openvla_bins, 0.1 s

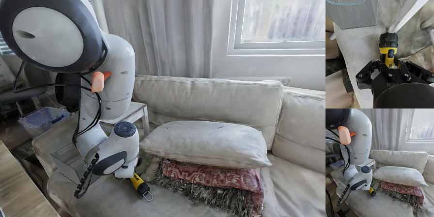R -153 302 756, -10 70 71, 71 -45 54, 45. Camera 655, -8 -89 -45

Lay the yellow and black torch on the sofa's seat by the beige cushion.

129 130 129 128 128 128 15
